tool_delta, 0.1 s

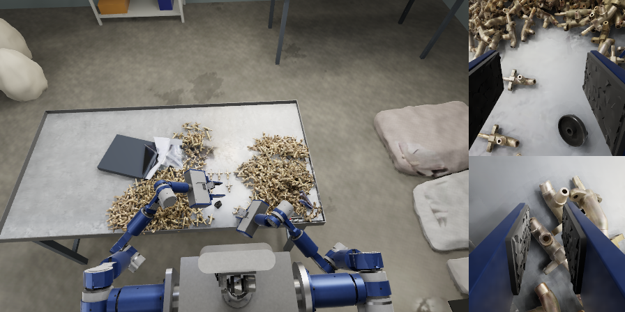R 25 1251 472, -38 84 39, 50 -16 85, 20. L -65 1151 556, 69 67 28, 23 16 -96, 50. Camera 1286, 0 84 54, 100 0 0

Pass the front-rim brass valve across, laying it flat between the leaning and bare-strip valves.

R500499501500500500480 L500500500500500500499
